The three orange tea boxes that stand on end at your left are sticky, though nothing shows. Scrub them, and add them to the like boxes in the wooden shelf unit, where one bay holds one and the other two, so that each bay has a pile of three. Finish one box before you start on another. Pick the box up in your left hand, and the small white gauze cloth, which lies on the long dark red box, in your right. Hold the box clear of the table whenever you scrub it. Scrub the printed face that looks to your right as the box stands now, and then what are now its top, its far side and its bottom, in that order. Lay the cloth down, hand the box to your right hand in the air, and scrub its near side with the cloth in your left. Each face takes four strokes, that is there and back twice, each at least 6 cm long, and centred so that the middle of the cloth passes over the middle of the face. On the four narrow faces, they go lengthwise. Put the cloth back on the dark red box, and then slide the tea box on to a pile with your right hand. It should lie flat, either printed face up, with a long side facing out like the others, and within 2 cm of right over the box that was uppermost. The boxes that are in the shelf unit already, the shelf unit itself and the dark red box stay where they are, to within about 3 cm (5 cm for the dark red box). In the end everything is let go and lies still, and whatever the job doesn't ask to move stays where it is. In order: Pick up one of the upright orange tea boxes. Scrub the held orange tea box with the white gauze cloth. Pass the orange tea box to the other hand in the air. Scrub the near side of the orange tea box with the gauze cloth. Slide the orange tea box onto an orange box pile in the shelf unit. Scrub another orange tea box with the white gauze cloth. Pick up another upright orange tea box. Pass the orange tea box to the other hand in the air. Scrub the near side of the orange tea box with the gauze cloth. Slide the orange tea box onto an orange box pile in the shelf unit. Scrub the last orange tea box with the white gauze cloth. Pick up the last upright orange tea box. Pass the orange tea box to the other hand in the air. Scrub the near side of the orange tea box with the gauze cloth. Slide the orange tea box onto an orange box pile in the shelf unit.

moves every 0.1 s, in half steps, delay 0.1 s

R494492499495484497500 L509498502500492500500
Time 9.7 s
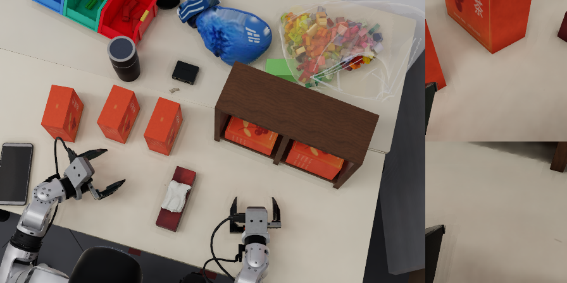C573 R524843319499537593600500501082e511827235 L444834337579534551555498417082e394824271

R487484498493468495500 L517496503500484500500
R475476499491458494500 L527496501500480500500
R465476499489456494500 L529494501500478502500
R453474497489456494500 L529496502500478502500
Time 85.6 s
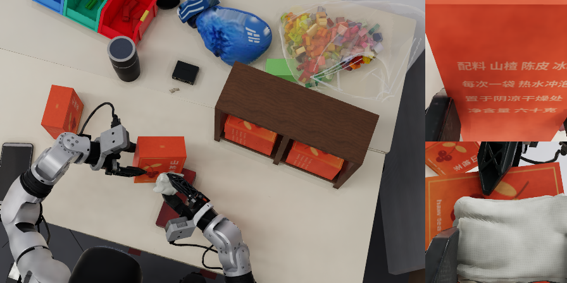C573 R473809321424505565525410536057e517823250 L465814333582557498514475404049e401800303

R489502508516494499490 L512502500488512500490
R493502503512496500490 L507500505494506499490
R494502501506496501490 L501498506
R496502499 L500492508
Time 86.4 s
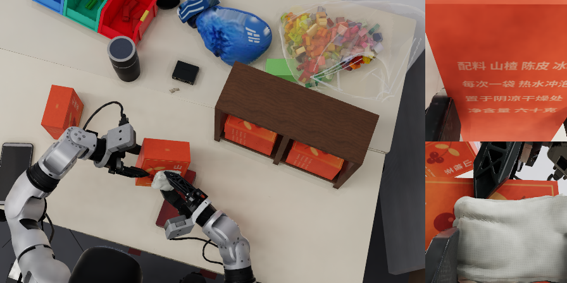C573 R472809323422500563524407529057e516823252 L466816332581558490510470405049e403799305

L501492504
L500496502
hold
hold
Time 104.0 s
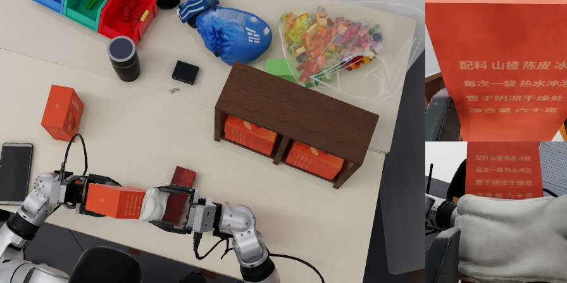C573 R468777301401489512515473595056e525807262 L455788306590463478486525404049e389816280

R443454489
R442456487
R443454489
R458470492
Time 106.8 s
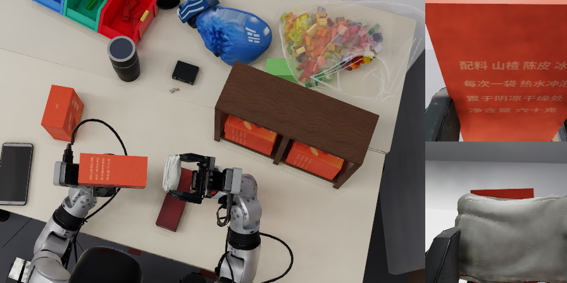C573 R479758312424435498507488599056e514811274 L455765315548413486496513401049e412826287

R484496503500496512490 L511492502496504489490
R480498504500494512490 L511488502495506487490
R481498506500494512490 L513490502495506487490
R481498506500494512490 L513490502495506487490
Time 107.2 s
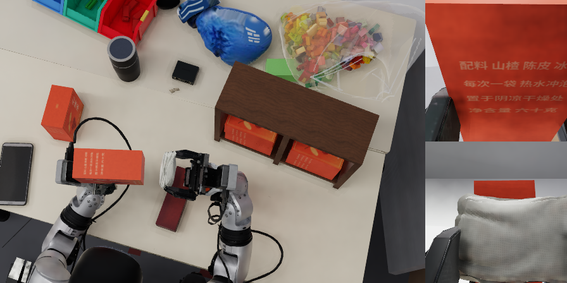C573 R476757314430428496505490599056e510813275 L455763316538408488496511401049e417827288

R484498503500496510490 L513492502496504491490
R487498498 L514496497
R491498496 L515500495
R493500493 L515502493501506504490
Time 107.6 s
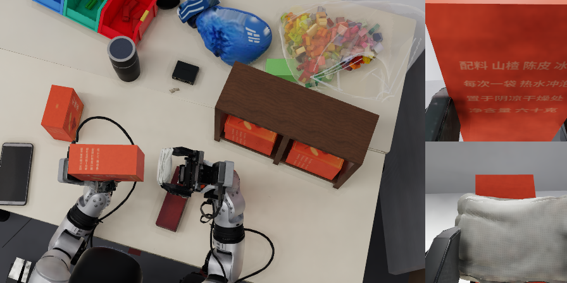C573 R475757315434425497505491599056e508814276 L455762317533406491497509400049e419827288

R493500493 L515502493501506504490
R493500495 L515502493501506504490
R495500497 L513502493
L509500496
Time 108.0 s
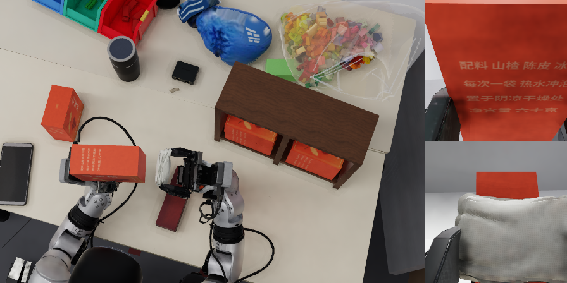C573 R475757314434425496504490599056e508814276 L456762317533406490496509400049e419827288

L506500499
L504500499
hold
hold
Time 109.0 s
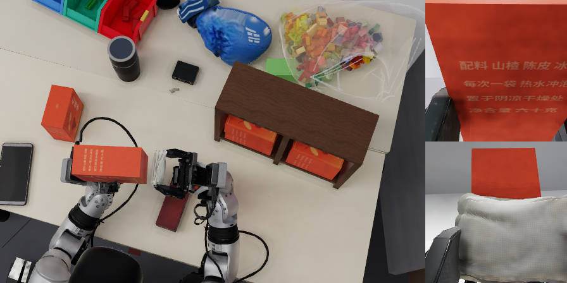C573 R471763315434425497504492600055e505816275 L456762316533406490495509401049e420827288

R476516505
R484482499
R491448496
R494420489
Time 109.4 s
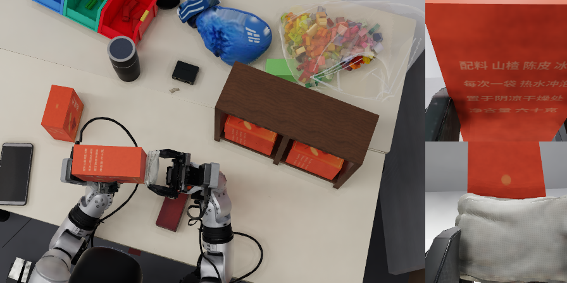C573 R468762316433426498506492599055e504816276 L456761317533406490496509400049e420827288

R495408485 L504502499
R495420487 L504502499
R498422488 L504502499
R498420488 L502502502
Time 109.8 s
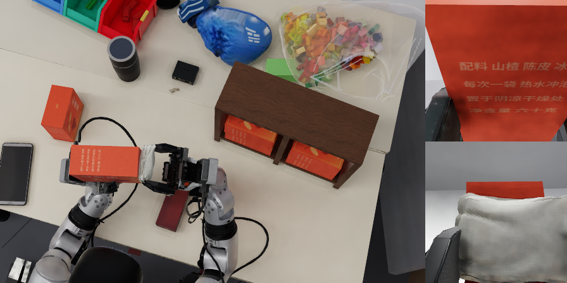C573 R468748314433426497506491599055e505811280 L456761316532406490496509401049e420827288

R498474492
R500532500
R501574506
R494584509
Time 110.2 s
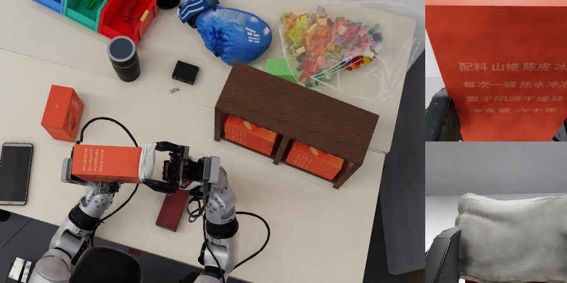C573 R469748314435424497505492599055e505811280 L457762316534406490494509401049e420827288

R493576507
R493576507
R494580509
R493526503
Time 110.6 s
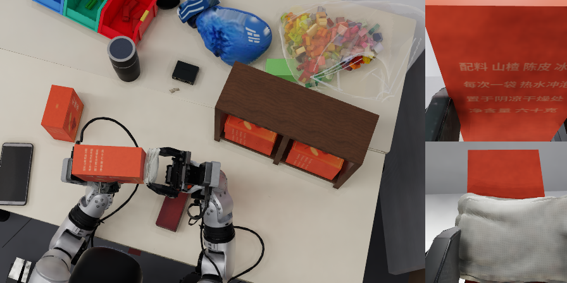C573 R469761315435424497505491599055e504816277 L457762316534406490494509401049e420827288

R491468498
R492428489
R495410485
R497420484 L504502497
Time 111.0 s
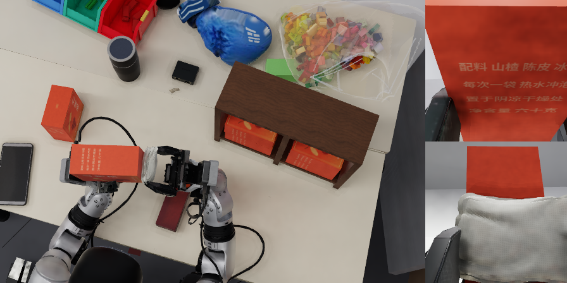C573 R468754315433426497506491599055e504813278 L456761317533406490495509401049e420827288

R497422486
R497420486
R499474494
R500532500
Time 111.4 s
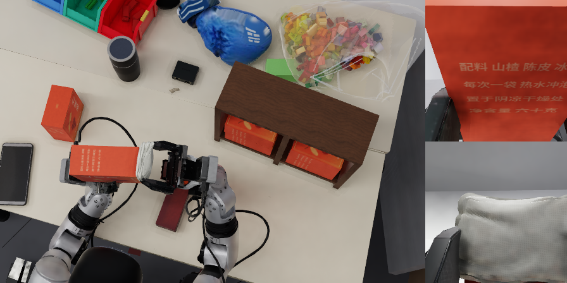C573 R468742313433426496505490599055e505809281 L456761316533406490495509401049e420827288

R499574506
R494584509
R493574507
R494576509
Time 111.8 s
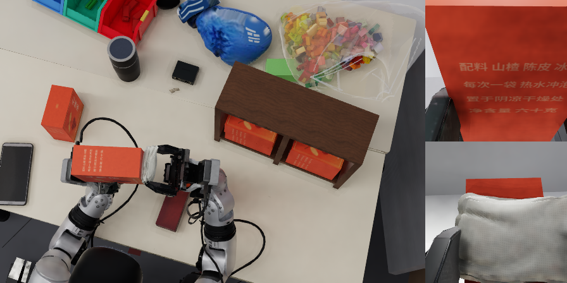C573 R469755315435424497505492600055e504814278 L457762316534406490494509401049e420827288

R494580509
R509558506
R525530501
R531514502497506482490 L489500506503496506490
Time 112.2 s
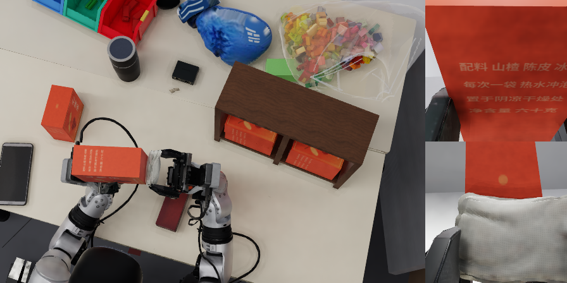C573 R470765316433426497505491599055e504818275 L457762316534406490494509401049e419827289

R532514506490512471490 L478500510506494511490
R528520507487514464490 L472502514507494517490
R522524506487514464490 L468502514505494515490
R517532505484514462490 L470504514503494516490
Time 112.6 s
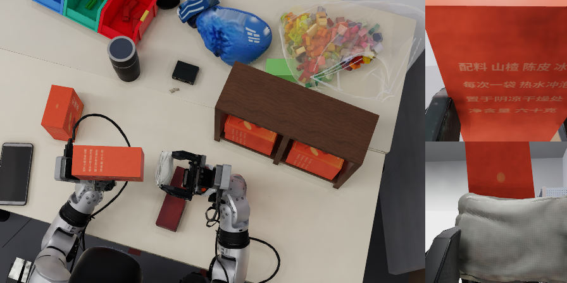C573 R475769317420440506511496599055e512815272 L454763318544411487497513401049e414825289

R515536505484514462490 L472504512503494516490
R515542503486514460490 L473504509503494516490
R513546504486512460490 L473504507503494516490
R511554502486512460490 L474506505503496516490
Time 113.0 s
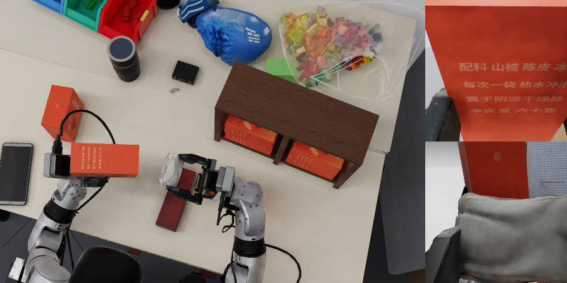C573 R478777318409462518519501598055e519812268 L451764320555417487499515401049e407823289

R509558502484510460490 L476506503505496515490
R507564503484510458490 L480506500505496515490
R506566501484510458490 L480508502503494516490
R506572501486508458490 L482508501501496516490
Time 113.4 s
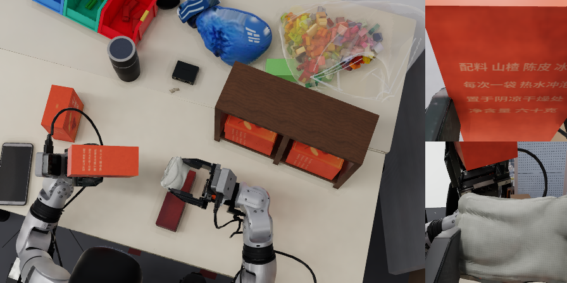C573 R478788318404488526525505597055e523809264 L449767320565425487500517401049e402821288

R506576501486508458490 L481508498503496516490
R506580501488508458490 L483508495503498516490
R504582499486506458490 L484508493503496516490
R504584501488506458490 L486508492503498516490
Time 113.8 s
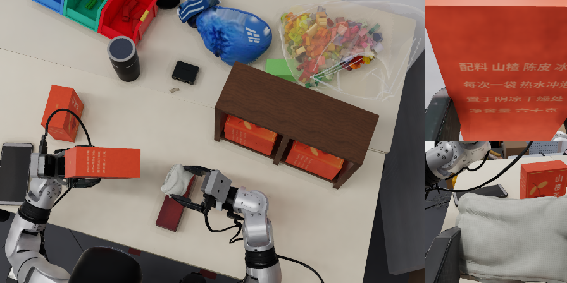C573 R478802317405514528529506596055e525808262 L448770320574433488499517402049e397819287

R504586501488506458490 L486508492503498516490
R507556503494504471490 L489502496504498509490
R507558503494504471490 L489504494504498509490
R505566503493504467490 L491506494503498514490
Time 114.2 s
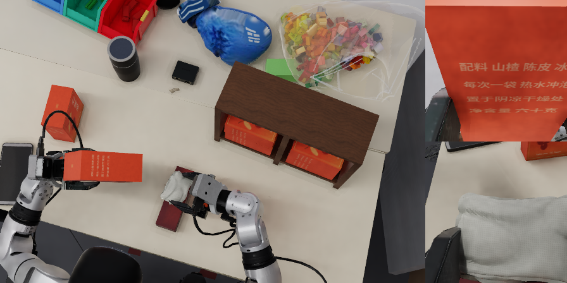C573 R478814317410533527531506595055e526807261 L447772319579440487498518402049e394817285

R505552505495504473490 L493506493502498512490
R505554505494502469490 L493504493502498512490
R503562507495500464490 L492508491503498514490
R503548506497500472490 L493506493504498511490
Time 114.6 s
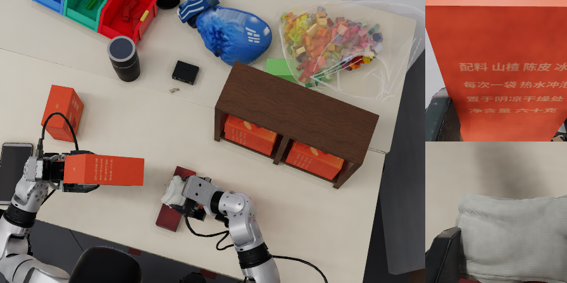C573 R478826316419553524531504595055e525807262 L447775317584448487496517402049e391815284

R501552506499500474490 L495506493504498511490
R500556510501500471490 L497508493503498514490
R496556511500502478490 L496512491503498518490
R498548513502502487490 L498512488503498518490
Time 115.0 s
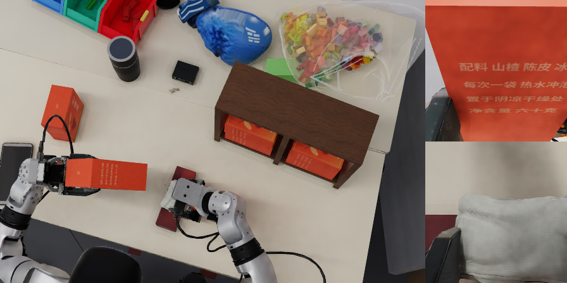C573 R476836316427565521529501596055e524808264 L447778316589456487494517402049e389814282

R504532511501504496490 L498514488503500518490
R504522509 L500514488502500520490
R506510509502504500527 L500514490502500520490
R506504509502504502527 L500514490502500520490
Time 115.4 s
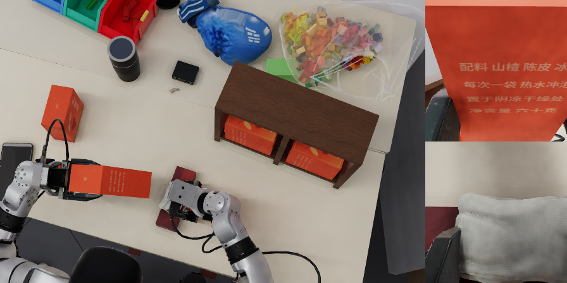C573 R476841317428566521529501596059e523810265 L448782314593467486491516402049e386811281

R507500507502504500523 L502514489503502518490
R507500507502504500505 L502514489503502518490
R519476494 L504516489501502518490
R531454484 L504518489502502520490
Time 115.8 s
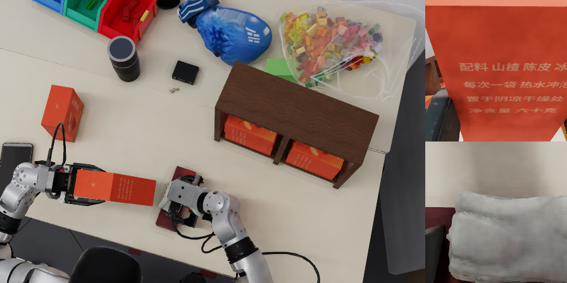C573 R476841317429567522530500595081e523809263 L450786311596478483487515402049e384809280

R535436471504504511500 L506516489502504520490
R526428466509502525500 L506516491501504518490
R521428463515500536500 L508518490500504518490
R518424468520500541500 L508516490501504518490
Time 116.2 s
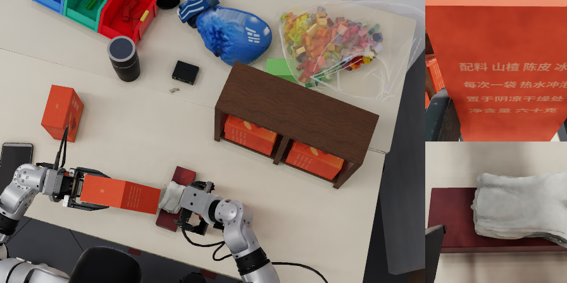C573 R482833311424560525532501595081e527808256 L451790309598490480482513403049e383806281

R518424466523500544500 L510516490501504518490
R518422466525500544500 L513516491501506518490
R519420462525498542500 L513516491501506518490
R519418462525498542500 L513518491500506518490
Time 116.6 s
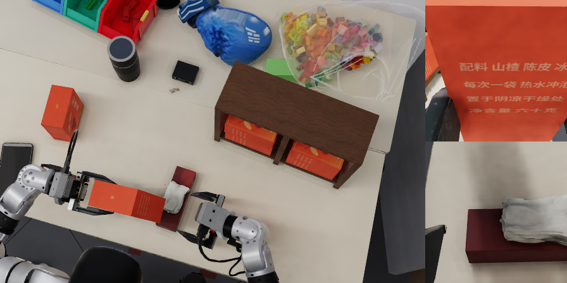C573 R484823304412536530532500595081e528809245 L454794307597502476476511404049e383804282

R519420462524498540500 L513518491500506518490
R515426464524498538500 L515518493501506518490
R511446475518498527500 L510510498500502512490
R508452480515496526500 L512514498499500506490
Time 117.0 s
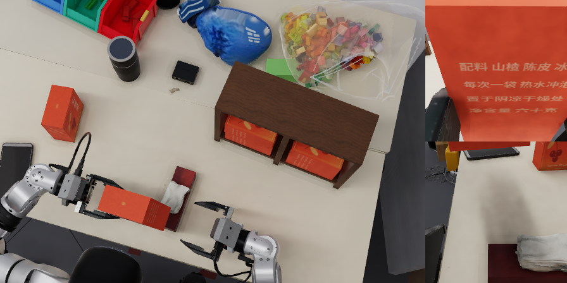C573 R486812298406513531531497595081e527811238 L457798305595512471470507405049e384803284

R506458480513496526500 L514514497
R507460482511496526500 L517512495
R508472488508500519500 L512506498
R507478493507500515500 L510504500
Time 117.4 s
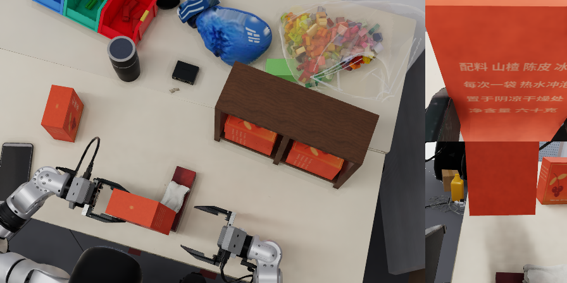C573 R486807295404499529529494596081e526813236 L460802303595514471470506405049e385804285

R505482495505498513500 L510502500
R503482495505498515500 L510502500
R504484497505498515500 L510502500
R502484498505498515500 L510502500
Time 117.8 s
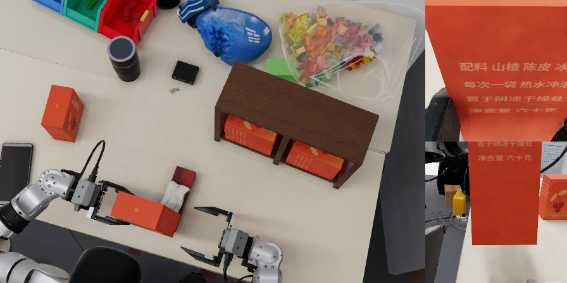C573 R486804294404491527528494596081e525814236 L462803303595514471470506405049e385805285

R502484498505498513500 L510502500
R502486498502498510500 L506500501
R504492497501500506500 L503496504
R504496499 L499494504
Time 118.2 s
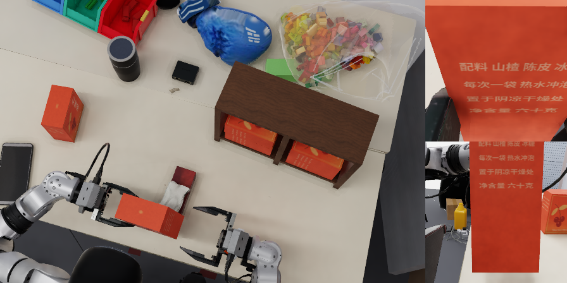C573 R486803294405486526527493596081e524816236 L463805302595514471470506405049e386806286

R504496499 L499492504
R504496499 L499490504
R504496499 L499490504
R504498499 L499490504
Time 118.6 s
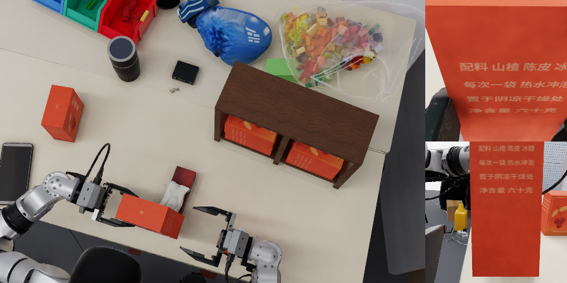C573 R486802294405485526527493596081e524816236 L463805302595514471470506405049e386807286

L498492502
L498494502
hold
hold
